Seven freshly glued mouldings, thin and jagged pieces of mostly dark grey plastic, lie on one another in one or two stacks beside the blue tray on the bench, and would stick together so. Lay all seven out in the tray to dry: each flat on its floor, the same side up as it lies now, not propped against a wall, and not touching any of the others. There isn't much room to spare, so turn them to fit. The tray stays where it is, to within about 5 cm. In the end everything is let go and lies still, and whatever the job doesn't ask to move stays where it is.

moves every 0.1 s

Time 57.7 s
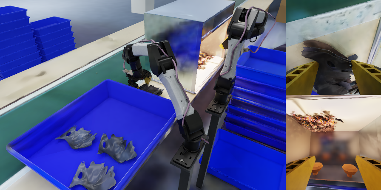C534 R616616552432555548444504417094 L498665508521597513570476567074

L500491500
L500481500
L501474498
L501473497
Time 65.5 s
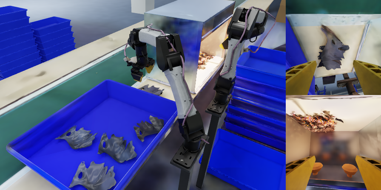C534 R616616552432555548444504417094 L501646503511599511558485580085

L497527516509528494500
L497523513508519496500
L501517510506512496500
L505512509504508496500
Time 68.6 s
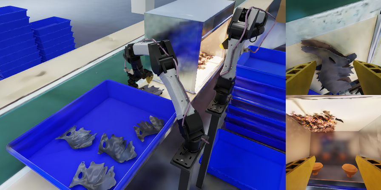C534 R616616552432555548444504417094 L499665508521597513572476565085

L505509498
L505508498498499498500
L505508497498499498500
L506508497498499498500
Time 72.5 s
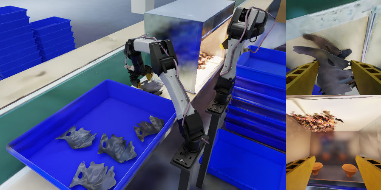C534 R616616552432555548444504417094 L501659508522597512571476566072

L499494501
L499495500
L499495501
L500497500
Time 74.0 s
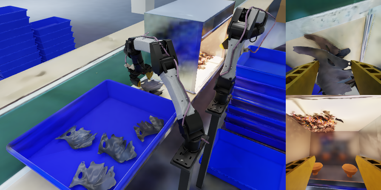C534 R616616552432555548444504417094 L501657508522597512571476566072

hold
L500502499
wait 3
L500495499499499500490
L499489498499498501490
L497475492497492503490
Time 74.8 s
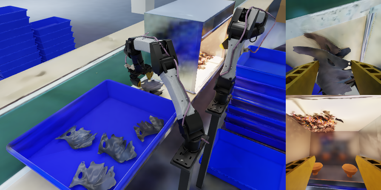C534 R616616552432555548444504417094 L501657507522597511570476567072

L494462487496486505490
L487451473495476507490
L482446461494468508490
L475455447494463507490
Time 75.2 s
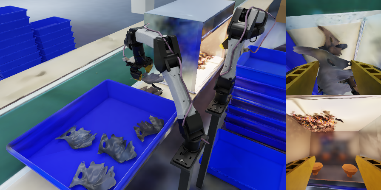C534 R616616552432555548444504417094 L500642501515598514556480580072

L469469437494459505490
L464488432495458502490
L462497435497459501490
L460503439500461501490
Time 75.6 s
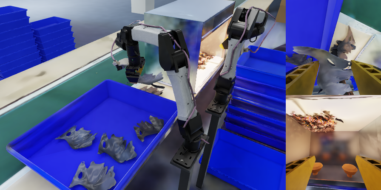C534 R616616552432555548444504417094 L491635478509598514519484597072

L460506441501462502490
L461511442502463502490
L461514443502463501490
L463521446502463502490
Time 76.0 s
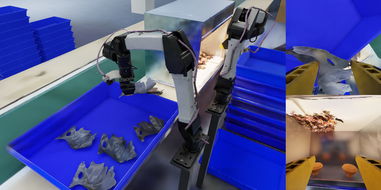C534 R616616552432555548444504417094 L481638457504598518480483596072

L464527447501463503490
L471536457498465505490
L474540465496466508490
L480548479493470511490
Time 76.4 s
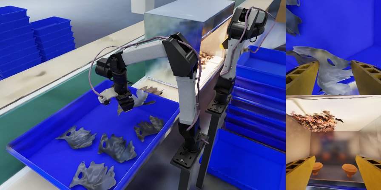C534 R616616552432555548444504417094 L476650442497599516448485584072

L483553488491473514490
L483546495493480513490
L481538500495487512490
L479525501497491510490
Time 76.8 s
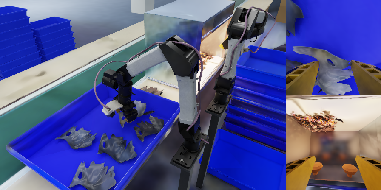C534 R616616552432555548444504417094 L475663441487599509435485575072

L483522499497494506490
L489517498497497503490
L493514497497498501490
L495512496496498501490
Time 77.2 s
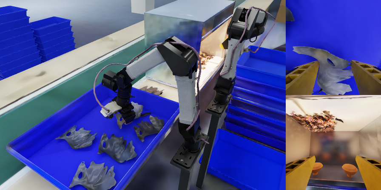C534 R616616552432555548444504417094 L473665441483598510434481573072

L497511496496498500490
L498512495495499499514
L498511495495499499512
L498509496496499499509
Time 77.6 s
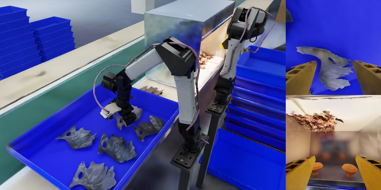C534 R616616552432555548444504417094 L472667441483598507433483573083

L498505498
L498501499
hold
hold
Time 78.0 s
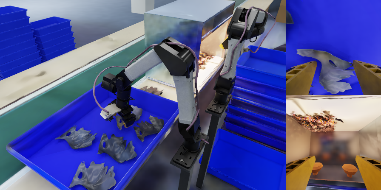C534 R616616552432555548444504417094 L472668440483598506433484572083

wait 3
L500494500
L501488500
L505474501500502500495
L509460504500503500495
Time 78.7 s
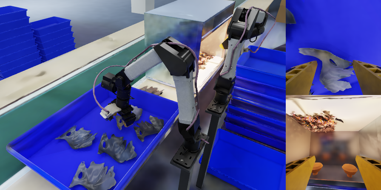C534 R616616552432555548444504417094 L473666440484599505433486573080

L520447515500509500500
L530441525499515499500
L542445533496521497500
L550450536494523495500
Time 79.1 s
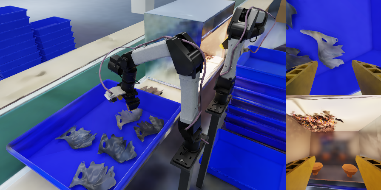C534 R616616552432555548444504417094 L480650452484598508446484583079

L555459536492525493500
L556463535491526493500
L555474536489528492500
L555484536488529491500
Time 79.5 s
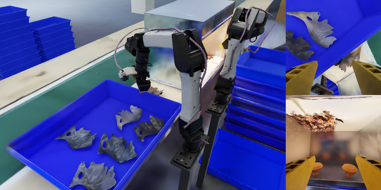C534 R616616552432555548444504417094 L496638469489599507472490595079

L554498536487530490500
L554504535488531490500
L552514535490531489500
L550522535493532488500
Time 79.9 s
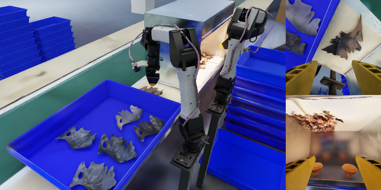C534 R616616552432555548444504417094 L513641484497600499504501600079

L542528527496528488500
L534531522498524489500
L521524514500516492500
L512520509502510494500
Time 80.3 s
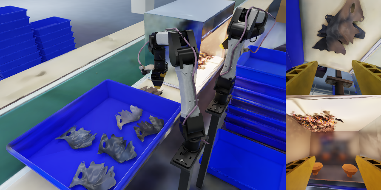C534 R616616552432555548444504417094 L522650491504600495525504597079

L507511504502506495500
L505507500501504496500
L504503499500503497500
L504503498499502497500
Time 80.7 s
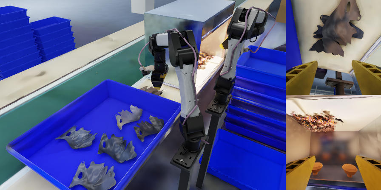C534 R616616552432555548444504417094 L522652493504600496528502596079

L504503496499502496500
L505503496499502496500
L504502496499502497500
L502502497
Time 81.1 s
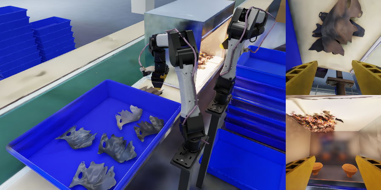C534 R616616552432555548444504417094 L523653492506600496530502595079

L501500498
hold
hold
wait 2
L500506499499499500500
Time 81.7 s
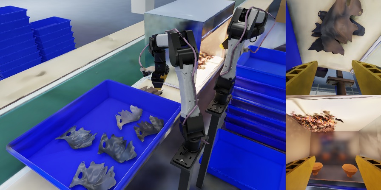C534 R616616552432555548444504417094 L523653492507600496531502595079

L499512500498499500500
L499520501
L498526503499499501500
L498528504
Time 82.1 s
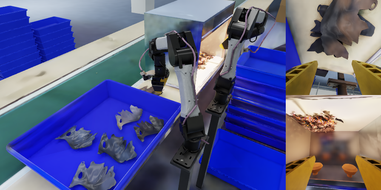C534 R616616552432555548444504417094 L524659490508599492531505595079

L497527505
L496521507502499502500
L496515508503499502500
L496508508503499502500
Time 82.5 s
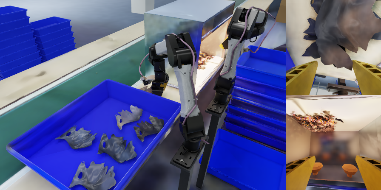C534 R616616552432555548444504417094 L524665490509599491531506595079

L497504506503499502500
L497502505
L497501504
L497501504
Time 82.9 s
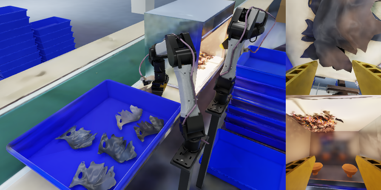C534 R616616552432555548444504417094 L524666491508599493531505595079

L498500504
L498500503
L498500502
L498500501
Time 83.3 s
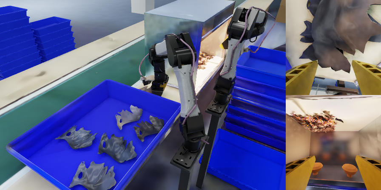C534 R616616552432555548444504417094 L524666492508600494530503595079

hold
hold
hold
hold
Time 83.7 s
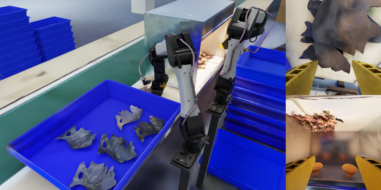C534 R616616552432555548444504417094 L523666492507600494530504595079

L498500500
L497500501
L498500501
hold
L499499502
L499499502
L499499502500501500492
L499498502500501500492
L499497502500501500484
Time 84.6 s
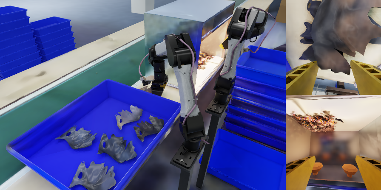C534 R616616552432555548444504417094 L523667492507600494530504595069

L499497501500501500484
L500499499500501500484
L500500498499501500484
L500500498499500500492
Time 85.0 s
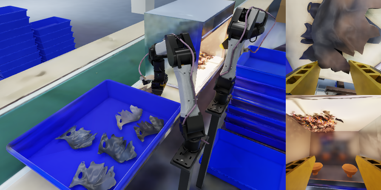C534 R616616552432555548444504417094 L523666492507600494530504595062

L500500499500500500492
L500496500500500500492
L500492500
L500482500
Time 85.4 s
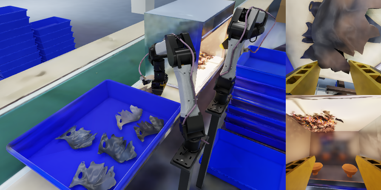C534 R616616552432555548444504417094 L523665492507599493530505595062

L500473500
L500471500
L500471499
L500478498
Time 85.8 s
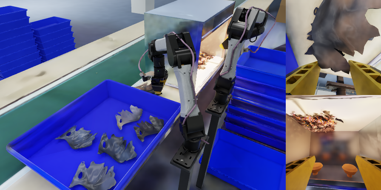C534 R616616552432555548444504417094 L523660493507599492530506595062

L500482498
L500487498
L500488499
L500488501503500500490
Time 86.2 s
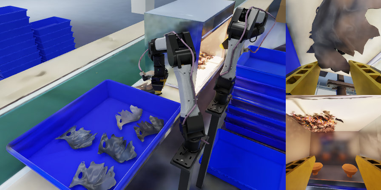C534 R616616552432555548444504417094 L523659492508599490530507595062

L499488501503500501490
L499488501503500501490
L500490502503500501490
L500495502
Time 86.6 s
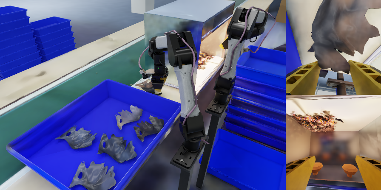C534 R616616552432555548444504417094 L523656492507600493530505595062

hold
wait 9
L499496499
L498490498500501501490
L492475490498505504490
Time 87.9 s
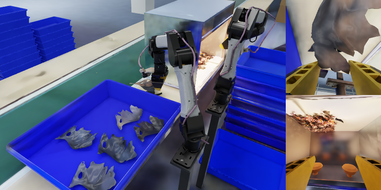C534 R616616552432555548444504417094 L522654493506600494531504595062

L486462481496509507490
L474454464495512509490
L464449449494514511490
L454459434493511509490
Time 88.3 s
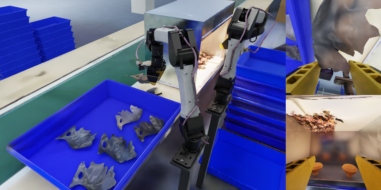C534 R616616552432555548444504417094 L514642485496600493538508592062

L451472426492509507490
L452491421491507504490
L453502423493505502490
L454507428496504501490
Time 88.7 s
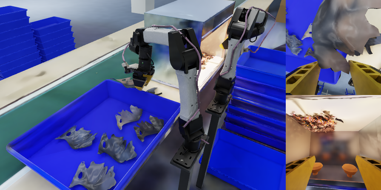C534 R616616552432555548444504417094 L497637461493599487538515591062

L453508433500503502490
L452510437502503502490
L452513439503503502490
L452515440504503503490
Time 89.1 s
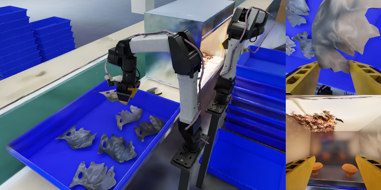C534 R616616552432555548444504417094 L481640438493599487532515593062

L452517441504502502490
L453518442505502502490
L452519444507502502490
L451525446507502501490
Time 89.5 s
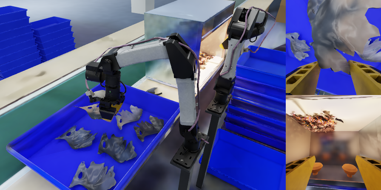C534 R616616552432555548444504417094 L466644414492599488526513596062

L450527448508502500490
L447524450509501502490
L445522450509501503490
L445523449509500503490
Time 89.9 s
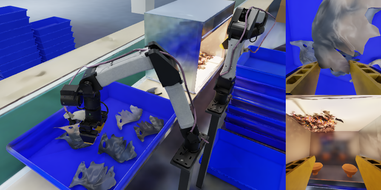C534 R616616552432555548444504417094 L451652394494600493520508598062

L446526449509500502490
L453530456509500501490
L461533463509500501490
L477534481508502500490
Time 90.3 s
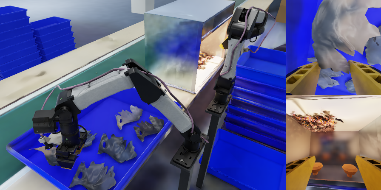C534 R616616552432555548444504417094 L435661376492600497515504599062

L487535493507502500490
L494528503506503500490
L494523507505503501490
L496517507505502501490
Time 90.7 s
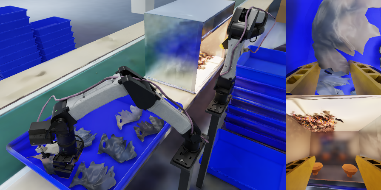C534 R616616552432555548444504417094 L433667373492600498516503599062

L498515507505502501490
L500514507505502500490
L501514508505502499490
L502513508505501499514
